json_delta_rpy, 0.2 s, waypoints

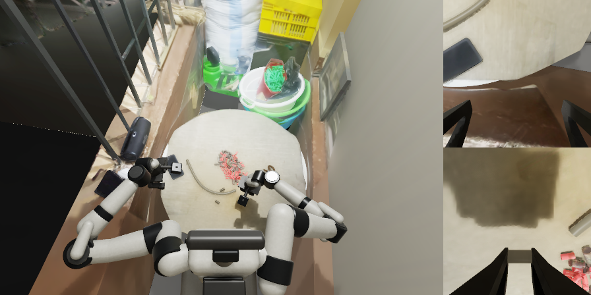R 344 -137 52, -1 0 -100, 43 90 -1, 21. L 337 254 222, 0 -17 -99, -100 0 0, 86. Camera -117 27 1242, 52 -2 -86, 0 -100 3

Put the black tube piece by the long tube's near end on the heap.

{"right": {"position": {"x": 60.7, "y": 27.4, "z": 4.1}, "rotation": {"roll": 0.2, "pitch": -0.5, "yaw": -8.9}, "grip": 0.20}, "left": {"position": {"x": -0.5, "y": -0.5, "z": 0.2}, "rotation": {"roll": 0.2, "pitch": 0.2, "yaw": 0.1}, "grip": 0.96}}
